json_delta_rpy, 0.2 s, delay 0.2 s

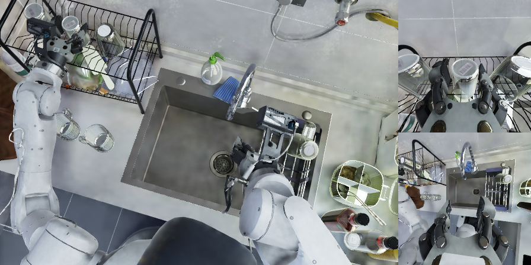R 390 5 449, 57 35 -75, 23 -94 -27, 62. L 509 616 298, 98 21 -3, 21 -98 0, 60. Camera 185 19 1173, 23 13 -96, 49 -87 0

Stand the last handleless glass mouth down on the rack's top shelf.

{"left": {"position": {"x": -0.4, "y": -0.6, "z": -2.6}, "grip": 0.16}}
